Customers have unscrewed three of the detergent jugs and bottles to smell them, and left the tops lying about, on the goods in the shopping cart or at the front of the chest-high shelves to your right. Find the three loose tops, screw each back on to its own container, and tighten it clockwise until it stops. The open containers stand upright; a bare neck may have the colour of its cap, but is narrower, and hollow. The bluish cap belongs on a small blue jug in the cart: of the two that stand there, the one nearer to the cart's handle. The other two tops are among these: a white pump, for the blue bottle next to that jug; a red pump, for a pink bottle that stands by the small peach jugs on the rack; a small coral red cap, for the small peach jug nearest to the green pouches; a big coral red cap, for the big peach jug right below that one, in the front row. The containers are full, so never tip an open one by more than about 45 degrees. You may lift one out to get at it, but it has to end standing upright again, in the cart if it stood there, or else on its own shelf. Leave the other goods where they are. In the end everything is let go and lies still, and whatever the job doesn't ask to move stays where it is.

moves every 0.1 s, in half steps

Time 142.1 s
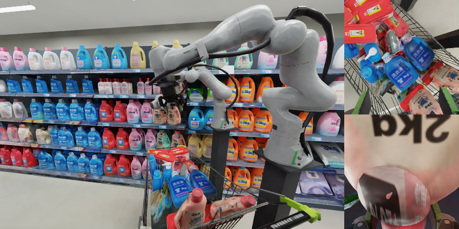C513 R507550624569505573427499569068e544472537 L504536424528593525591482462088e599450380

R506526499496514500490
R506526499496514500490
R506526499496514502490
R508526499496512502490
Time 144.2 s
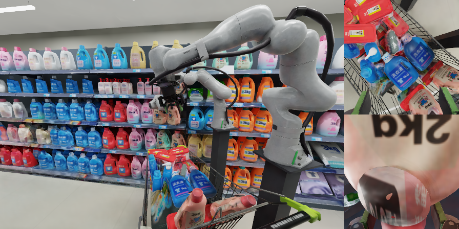C513 R506550625574505567433500574080e541477539 L504536424528593525591482462088e599450380

R500492502500500500514
R500490500
R502490500
R502490500
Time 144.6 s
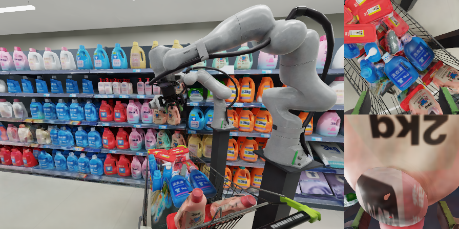C513 R506550625574505567433500574087e541477539 L504536424528593525591482462088e599450380

R504492500
R502492498
R502494496
R502494496
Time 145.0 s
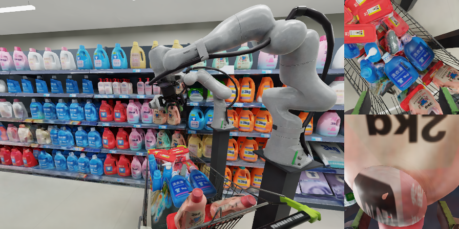C513 R506550625574504567433499575087e541477539 L504536424528593525591482462088e599450380

R486494481
R473494470
R455494454
R443494445
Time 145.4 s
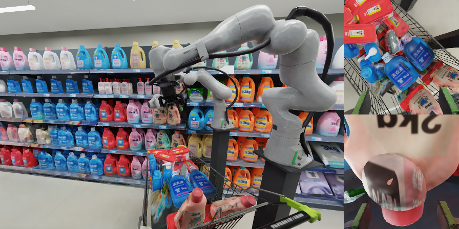C513 R503549622574506567433500574087e541477537 L504536424528593525591482462088e599450380

R437496428502496498500
R435502414504490498500
R442504403504484498500
R448502398504480498500
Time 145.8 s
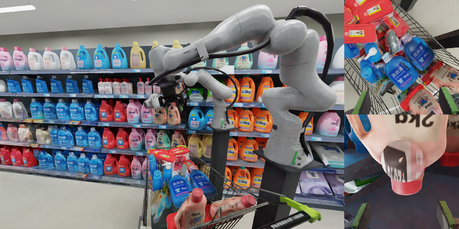C513 R493547608569506572428500569087e540480531 L504536424528593525591482462088e599450380

R462500419504484498500
R474496442504488500500
R490496475506494499500
R498496496
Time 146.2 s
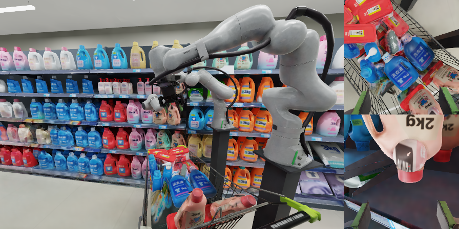C513 R488548598564506576423501564087e541480525 L504536424528593525591482462088e599450380

R503496508
R503496508
R503496508
R503496508
R501496508
R499498506
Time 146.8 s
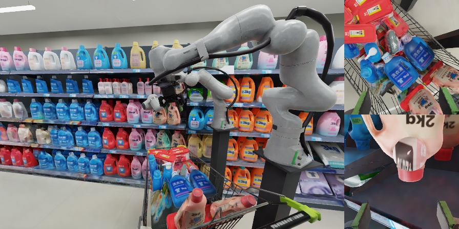C513 R489547598565505576424500565087e540480526 L504536424528593525591482462088e599450380

hold
hold
hold
hold
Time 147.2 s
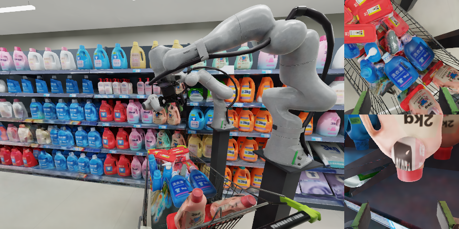C513 R489547599564504577423499564087e540480526 L504536424528593525591482462088e599450380

hold
hold
hold
hold
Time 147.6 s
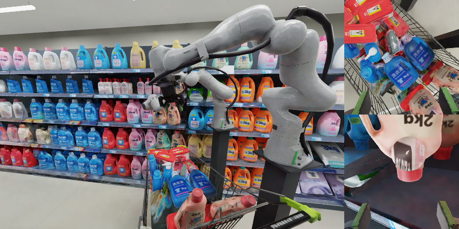C513 R489547599564504577423499564087e540480526 L504536424528593525591482462088e599450380

hold
hold
hold
hold
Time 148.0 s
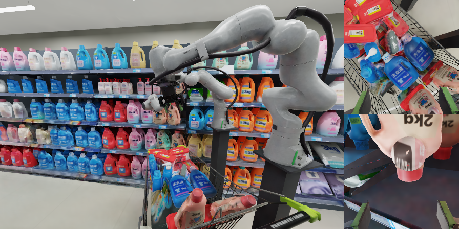C513 R489547599564504577423499564087e540480526 L504536424528593525591482462088e599450380

hold
hold
hold
hold
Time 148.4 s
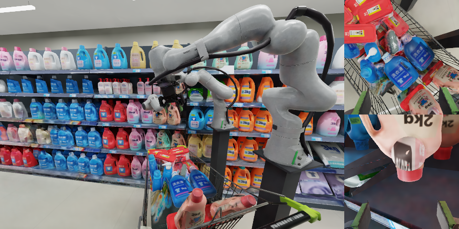C513 R489547599564504577423499564087e540480526 L504536424528593525591482462088e599450380

done
